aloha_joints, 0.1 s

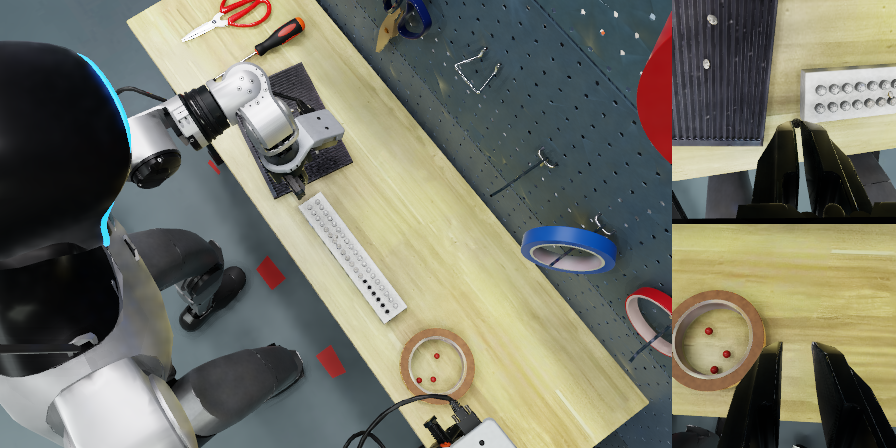R joints -6 -36 -20 9 16 36 33, 264 -324 102, 70 7 -71, 10 -99 -1, 17. L joints -43 10 7 21 -73 87 57, 256 90 56, 9 -18 -98, 4 -98 18, 5. Camera 144 -193 873, 15 23 -96, 85 -53 0
[-0.755, 0.181, 0.121, 0.369, -1.265, 1.514, 0.994, 0.06, -0.106, -0.621, -0.348, 0.156, 0.287, 0.632, 0.573, 0.20]

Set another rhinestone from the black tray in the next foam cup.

[-0.789, 0.315, -0.437, 0.249, -1.062, 1.310, 0.389, 0.00, -0.106, -0.621, -0.348, 0.156, 0.287, 0.632, 0.573, 0.20]
